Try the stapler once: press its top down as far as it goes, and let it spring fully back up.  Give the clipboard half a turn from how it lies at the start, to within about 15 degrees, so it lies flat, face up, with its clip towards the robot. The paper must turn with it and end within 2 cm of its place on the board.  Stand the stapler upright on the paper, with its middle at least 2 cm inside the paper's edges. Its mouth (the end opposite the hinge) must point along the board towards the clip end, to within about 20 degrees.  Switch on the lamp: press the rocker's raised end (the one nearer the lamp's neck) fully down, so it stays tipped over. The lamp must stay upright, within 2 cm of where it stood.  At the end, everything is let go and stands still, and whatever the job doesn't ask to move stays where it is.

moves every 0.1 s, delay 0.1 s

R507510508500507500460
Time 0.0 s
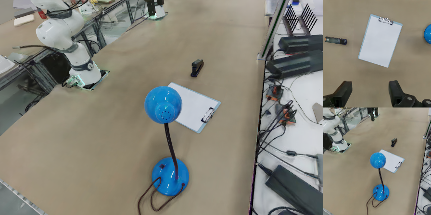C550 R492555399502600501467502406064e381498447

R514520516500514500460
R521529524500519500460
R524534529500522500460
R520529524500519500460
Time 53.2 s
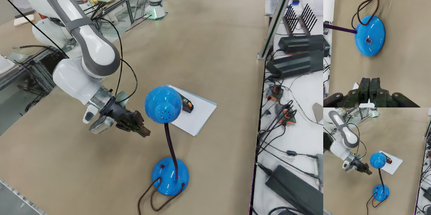C550 R472639327561577480424564514000e389511414

R519514455501513495499
R518515458502512496499
R515516462502511497499
R512516467502510497500
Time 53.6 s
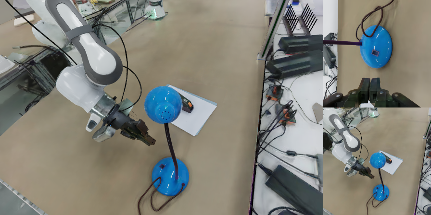C550 R477639318564573476430568521000e392516409

R510515471502509498499
R508514475501508499499
R506513478501508499499
R505513481501507499499
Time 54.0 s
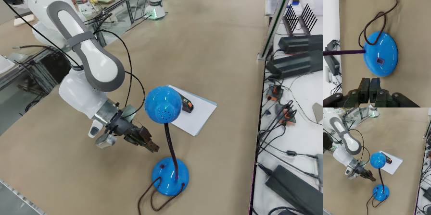C550 R480640312565571473433570525000e394520405

R504513482501507500499
R504514482501506500500
R503514483501506500500
R502514486501505500499
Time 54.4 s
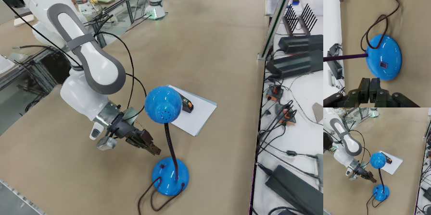C550 R482640309565570471436571527000e395521404

R500514488501505501499
R499513490501504502499
R499513491501504502499
R499513492501504502499
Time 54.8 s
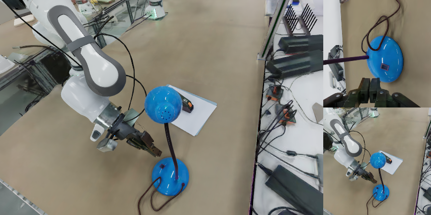C550 R483640308566569470437572528000e395523403

R499513492501504502499
R500512494501503501499
R501509495
R501505497
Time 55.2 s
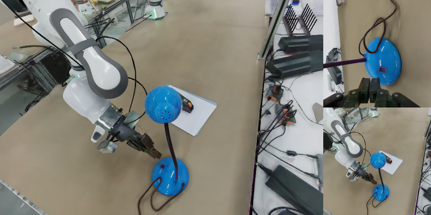C550 R482643306564570469437571531000e396524402

hold
R500498500
R500497502
R499497502
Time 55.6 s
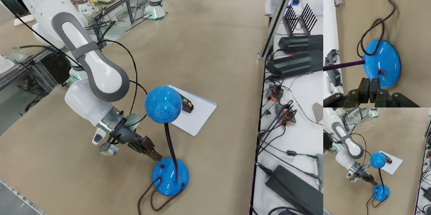C550 R482644305564570469437571531000e397526401

R499498503
R499498502
R499498502
R499498502
R499498502
R499498502
R502505497
R504510494
R505512492
R507516489
R508519487
R508520486
R507518487
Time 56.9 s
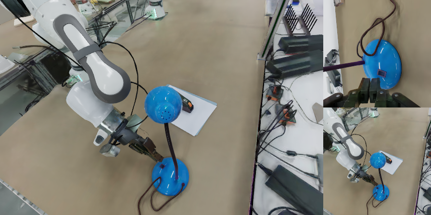C550 R484645304564570469437571532000e397527400

R506516488
R506513489
R505512490
R505511491
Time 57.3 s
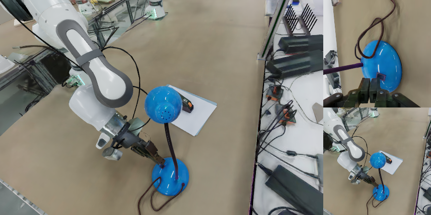C550 R485648303564570469437571532000e398529398

R505512492
R505512492
R505513491
R505513491
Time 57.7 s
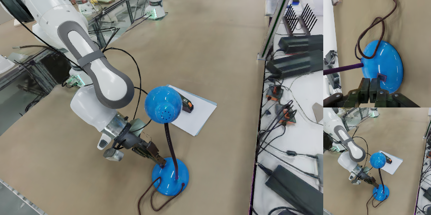C550 R486648303564570469438571532000e399530398

R505513491
R505512490
R504511491
R502510491
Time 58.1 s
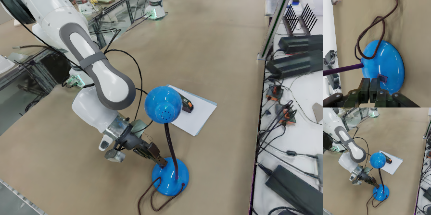C550 R487649302564570469438572532000e400531397

R502510492
R501510493
R501510493
R501510494
R501509494
